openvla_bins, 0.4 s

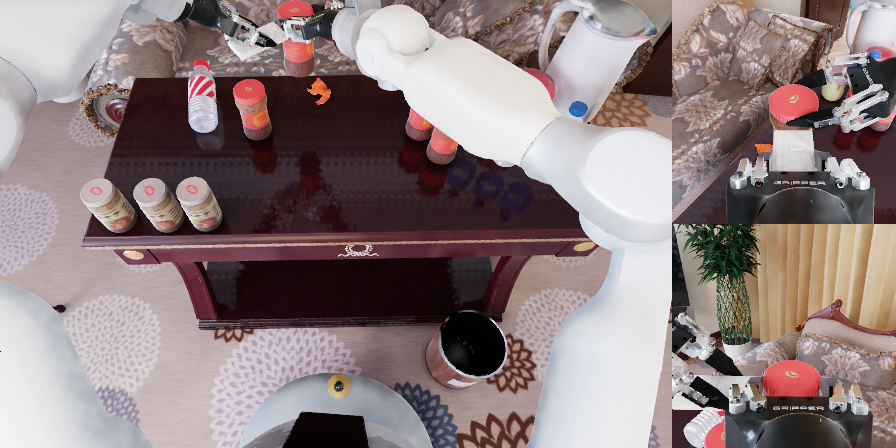R -78 -396 780, -56 -49 67, 80 -52 29, 66. L -133 -352 775, 58 -5 81, 60 70 -39, 50. Camera 764, 0 -50 -87

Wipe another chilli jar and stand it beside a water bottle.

128 128 128 128 128 128 62 128 147 162 128 128 128 17
